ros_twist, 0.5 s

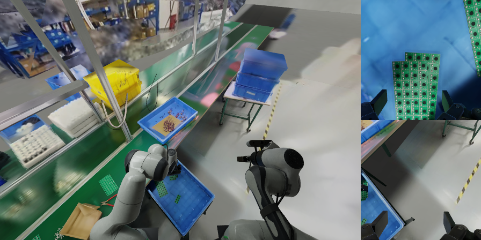R 347 -361 551, 46 0 -89, 0 -100 0, 88. L 499 87 31, -1 0 -100, -17 98 0, 87. Camera -50 46 1326, 68 -2 -73, -3 -100 1

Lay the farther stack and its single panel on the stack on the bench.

right_twist: {linear: {x: 0.000, y: 0.000, z: 0.000}, angular: {x: 0.00, y: 0.00, z: 0.00}}
right_gripper: {position: 0.088}
left_twist: {linear: {x: 0.001, y: 0.001, z: -0.021}, angular: {x: 0.00, y: 0.00, z: 0.00}}
left_gripper: {position: 0.088}
